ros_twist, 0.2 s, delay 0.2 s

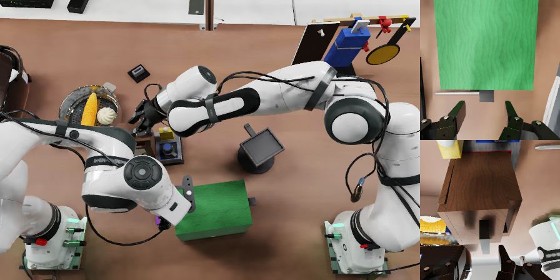R 304 265 202, -14 73 -67, -99 -17 3, 48. L 19 120 226, 0 0 -100, -99 -16 0, 56. Camera -151 -7 1105, 42 0 -91, 2 -100 1

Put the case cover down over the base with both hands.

right_twist: {linear: {x: -0.050, y: -0.110, z: 0.057}, angular: {x: -0.23, y: -0.05, z: 0.00}}
right_gripper: {position: 0.056}
left_twist: {linear: {x: 0.000, y: 0.000, z: 0.000}, angular: {x: 0.00, y: 0.00, z: 0.00}}
left_gripper: {position: 0.056}
